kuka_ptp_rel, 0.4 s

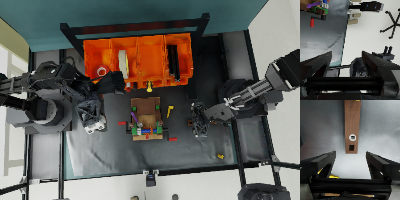R joints 23 -6 47 -1 47 -156, -99 -232 63, 1 2 -100, -100 1 -1, 54. L joints -4 -6 -19 -25 98 -26, -110 130 413, -44 -23 -87, -86 -18 48, 54. Camera -198 -10 1043, 22 -1 -98, -8 -100 0

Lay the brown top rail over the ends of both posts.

R: PTP_REL {A1 -0.03, A2 0.06, A3 0.17, A4 0.01, A5 -0.26, A6 -0.03}
R: GRIP(55.6)
L: GRIP(55.3)
